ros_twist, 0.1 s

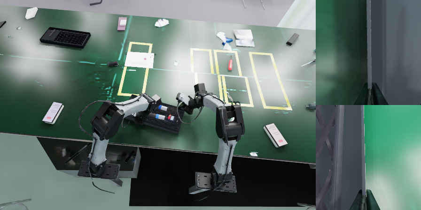R 415 -108 26, 12 64 -76, 98 -21 -3, 3. L 300 152 30, 6 36 -93, 98 -22 -2, 3. Camera -139 7 973, 51 2 -86, 9 -100 3

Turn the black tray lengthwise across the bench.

right_twist: {linear: {x: 0.002, y: -0.016, z: -0.013}, angular: {x: -0.01, y: 0.01, z: -0.17}}
right_gripper: {position: 0.000}
left_twist: {linear: {x: 0.035, y: -0.006, z: -0.004}, angular: {x: 0.01, y: 0.00, z: -0.22}}
left_gripper: {position: 0.000}
